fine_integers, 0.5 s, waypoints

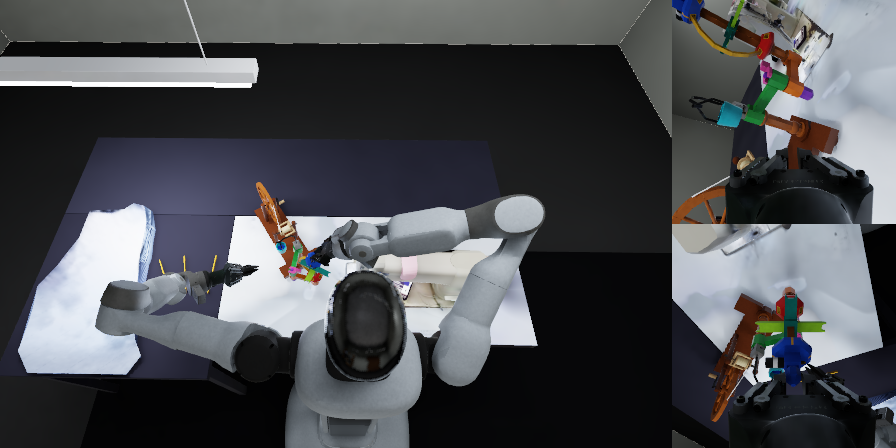R 334 122 350, 25 48 -84, -90 43 -2, 19. L 378 351 135, 41 -83 -37, -48 14 -87, 12. Camera -170 42 1427, 50 1 -87, 1 -100 0
33417,12166,34987,-14030,22155,3847,1890,37833,35063,13520,-10355,23385,-17418,1198

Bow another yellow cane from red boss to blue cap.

33438,12148,34973,-14012,22173,3849,0,41172,48595,7319,-6312,26387,-9561,1253
